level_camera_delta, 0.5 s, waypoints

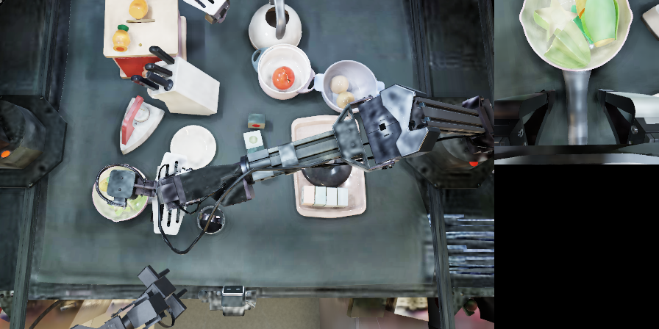R -168 795 97, -38 92 4, 11 0 99, 52. L -74 710 485, 26 94 20, -72 6 69, 60. Camera 815, 1 98 21, 100 -1 0

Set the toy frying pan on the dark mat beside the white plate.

R519432508500500505501 L500500500
